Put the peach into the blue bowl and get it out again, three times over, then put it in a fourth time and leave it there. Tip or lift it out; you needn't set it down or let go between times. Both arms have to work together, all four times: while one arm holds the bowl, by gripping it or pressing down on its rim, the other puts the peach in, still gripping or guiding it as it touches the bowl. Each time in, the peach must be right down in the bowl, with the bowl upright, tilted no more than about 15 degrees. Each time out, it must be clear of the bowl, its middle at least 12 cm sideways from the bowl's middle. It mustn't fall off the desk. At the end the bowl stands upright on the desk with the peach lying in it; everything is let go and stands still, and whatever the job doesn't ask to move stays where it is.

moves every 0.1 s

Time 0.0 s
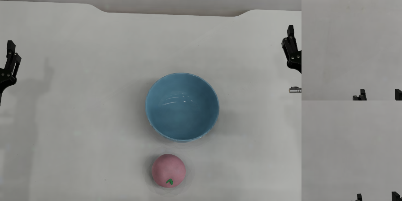C566 R572661361498501600600491502057e570613256 L428662350499496600600491500058e425615251

R491505491495497501500 L515503498496503501472
R483509483489493501500 L529506496493506502472
R484504480488493502500e550463521 L532506496492506501483
R489501481490495501500 L532506497493505501500
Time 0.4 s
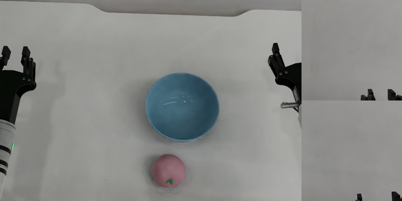C566 R564666353490515598599493511057e583604262 L439664348506506600600494494031e418612253

R484506480490494501500 L535506497493505500500
R489505487494496501500 L522504498496503501500
R489506487494496501500 L523503498495504501500
R480510480490494501500 L529506496493505502500
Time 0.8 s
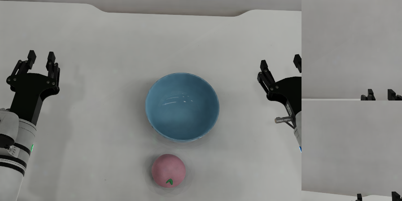C566 R558669345482526595598497519057e589598265 L451667347512515598599496488031e416610255

R479510479489493501500 L534505496493506500500
R481509479489493501500 L532506497493506501500
R480511477488493501500 L533506497492507502500
R483509482490494501500 L527504497493505501500
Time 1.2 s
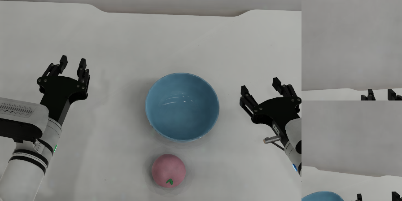C566 R549673336473541587596502529057e592591268 L464670346520526594598496480031e416607259

R483508482490493501500 L526503498493505501500
R479510478487492501500 L530505497491507502500
R484508484490494501500 L524503498494506501500
R484507485490493501500 L522502498493506502500
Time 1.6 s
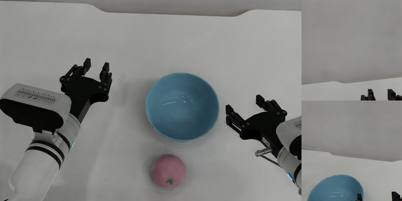C566 R542677328464554576592509537057e593585272 L475672345527536589596496472031e416604264

R480511478486491501500 L525506497491507503500
R486506485491494500500 L520501499494505501500
R487505487491494501500 L517501499494505502500
R482510480486492502500 L521503498491507502500
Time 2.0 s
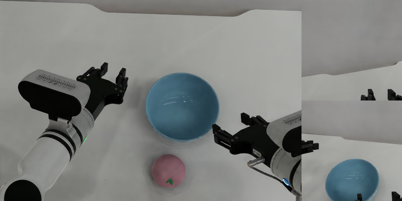C566 R535681320456565562588518544057e592579275 L483674344533547582593495465031e416600269

R479509479484489501500 L524502498490509502500
R480508480484489501500 L521502498490509503500
R482507482485489501500 L517501499490508503500
R485507485487490501500 L515500500490508503500
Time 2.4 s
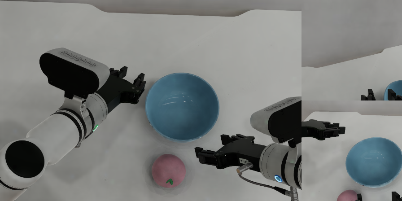C566 R527685310447576538581532550057e589572279 L491676343541561568589491455031e418591278

R493504492493493500500 L509499501494505502500
R495504493493493500500 L507498502495505502500
R492504491490493501500 L506501499493506502500
R494504493492490499500 L505498503495506502500
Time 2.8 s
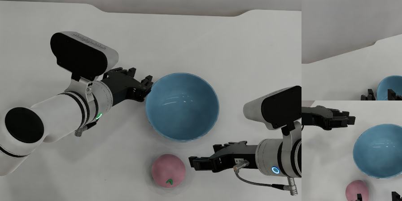C566 R525687306444580522577540549057e586570281 L494677342544568559585489449031e421583284

R492503493493490500500 L503499502495505502500
R489500496494491501500 L503499501494505502500
R490501494494492501500 L503498502495505502500
R492501495494492501500 L502498503496504502500
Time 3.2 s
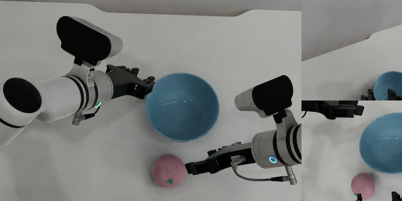C566 R522688304442581508572546551057e574569287 L496677342546574549582486444031e424576288

R493502494492492501500 L502499501494504502500
R492502494490491502500 L502498501493505502500
R492501494493493501500 L502497503496504501500
R495501495498495500500 L501497504
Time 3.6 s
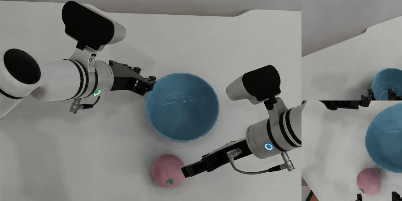C566 R520689302441581494567553552057e566572288 L496677342548578541579483440031e428571290

R499500498
hold
hold
hold
R491510503 L506513505
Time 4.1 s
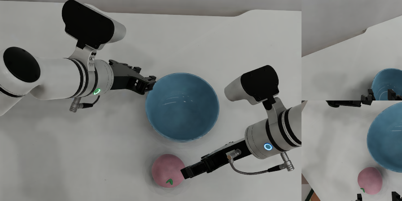C566 R520689302442581493567553552057e565573288 L496677343548578541579484441031e429572290

R483518506 L511524508
R485514501 L510520501
R488512498 L509519498
R489514501 L507520501
